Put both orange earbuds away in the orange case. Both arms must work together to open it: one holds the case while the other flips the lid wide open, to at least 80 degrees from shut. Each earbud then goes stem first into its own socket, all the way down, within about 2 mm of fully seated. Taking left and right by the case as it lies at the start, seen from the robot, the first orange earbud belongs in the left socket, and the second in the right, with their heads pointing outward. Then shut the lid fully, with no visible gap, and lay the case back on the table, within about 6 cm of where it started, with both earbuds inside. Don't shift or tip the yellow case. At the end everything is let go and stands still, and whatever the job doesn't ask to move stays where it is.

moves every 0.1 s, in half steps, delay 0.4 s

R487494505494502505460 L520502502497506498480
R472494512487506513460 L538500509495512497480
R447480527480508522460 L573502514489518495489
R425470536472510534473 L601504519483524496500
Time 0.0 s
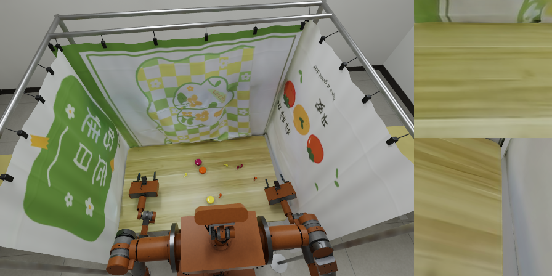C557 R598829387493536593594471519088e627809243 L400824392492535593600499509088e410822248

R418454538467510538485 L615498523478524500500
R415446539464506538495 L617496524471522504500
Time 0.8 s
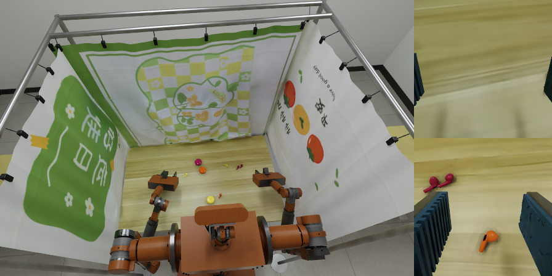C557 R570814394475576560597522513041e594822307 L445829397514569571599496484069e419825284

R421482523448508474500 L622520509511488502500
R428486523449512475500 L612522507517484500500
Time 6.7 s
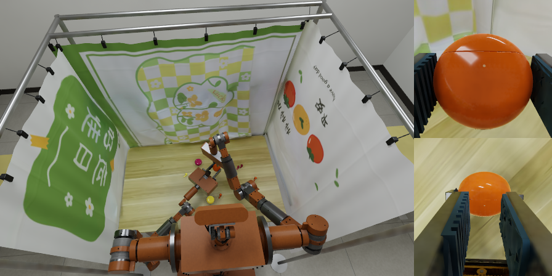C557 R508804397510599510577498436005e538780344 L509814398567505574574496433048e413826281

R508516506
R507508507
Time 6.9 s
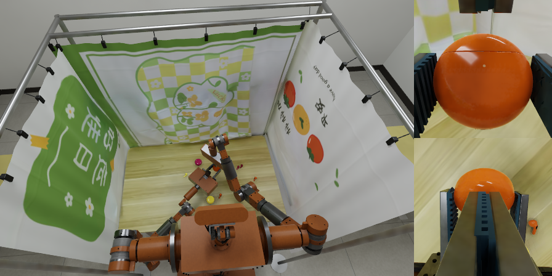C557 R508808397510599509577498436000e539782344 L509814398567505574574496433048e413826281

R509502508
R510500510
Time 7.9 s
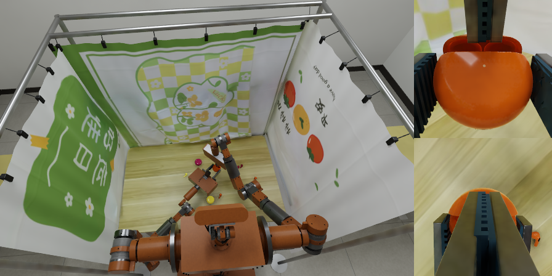C557 R511811401510599509577498436000e544784347 L509815397567506574574496433048e413826281

R505514506
R503510502
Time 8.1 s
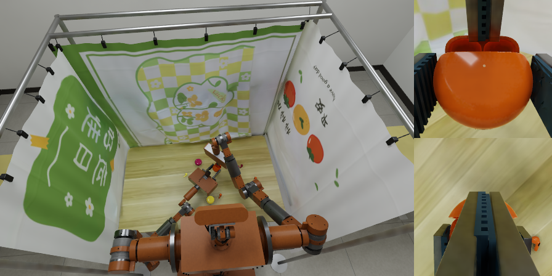C557 R513812403511599509576498435000e546784348 L509815397567506574574496433048e413826281

hold
hold
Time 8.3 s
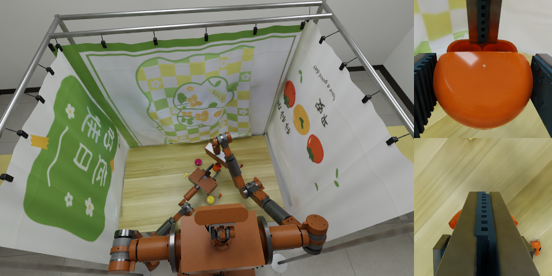C557 R514812404511599510576498435000e546784348 L509815397567506574574496433048e413826281

hold
hold
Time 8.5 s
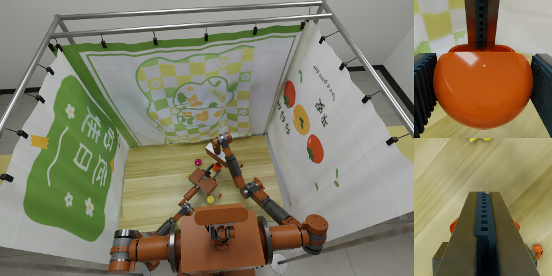C557 R514813404511599510576498435000e546784348 L509815397567506574574496433048e413826281

R501482498
R504462498
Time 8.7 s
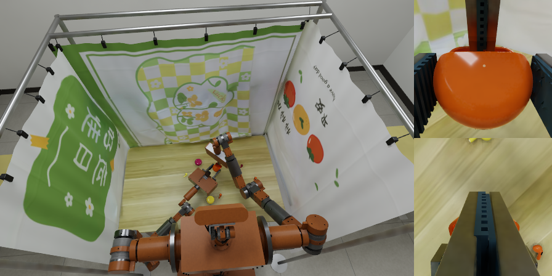C557 R514813404511599510576498435000e547785348 L509815397567506574574496433048e413826281

R538474490499502512500
R571488481499506523500
R543516452502510526500 L477500499500492500490
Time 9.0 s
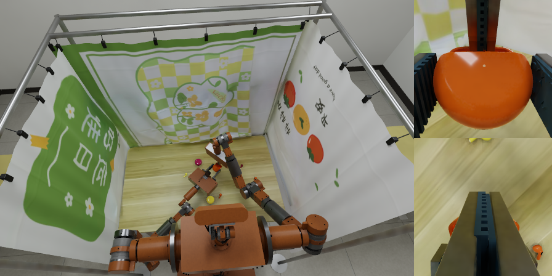C557 R514813403512599509576497435000e546784349 L509815397567506574574496433048e413826281

R499534424505510528500 L456500497500486500490
R466546416516500511540 L424502494500474500490
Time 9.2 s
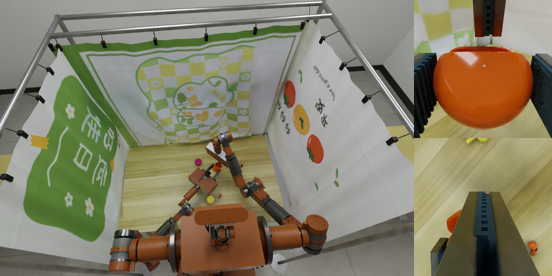C557 R519808402504599509576503435000e550787349 L509815397567506574574496433048e413826281

R450550422530492492540 L395504494500462500490
R455560413525490495540 L389506489498460499490
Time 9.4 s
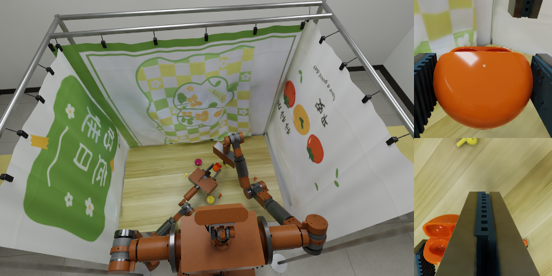C557 R524810399498599510573508433000e552792345 L508813398566505575575497434048e414826278

R470572409515490503530 L387506488497460498490
R499574420496496512517 L416504491497470498490
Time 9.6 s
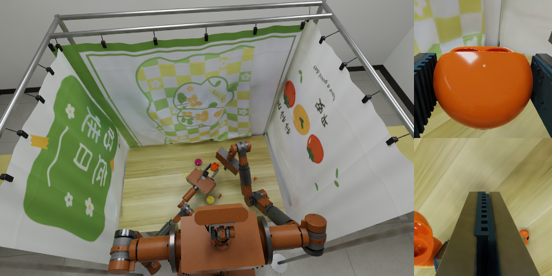C557 R519815388494598519573517434015e552802332 L497813397555504583583498445048e420825267

R520574429480500518505 L444504493498482499490
R519560458485502511500 L472502498500492500490
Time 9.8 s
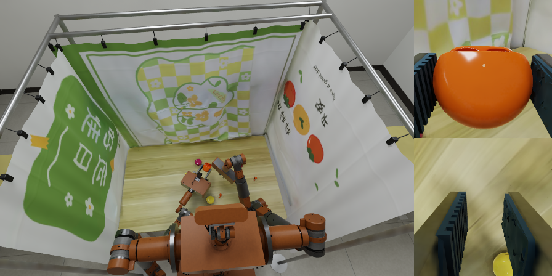C557 R514820381493596526576522439033e553807323 L487814397545504589589498455048e427824259

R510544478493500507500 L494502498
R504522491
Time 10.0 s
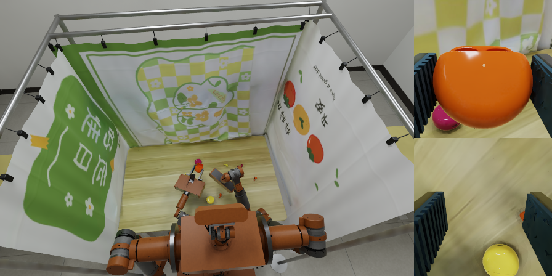C557 R513828371488596526576525441051e556813312 L477814395534506594594496467048e434822251

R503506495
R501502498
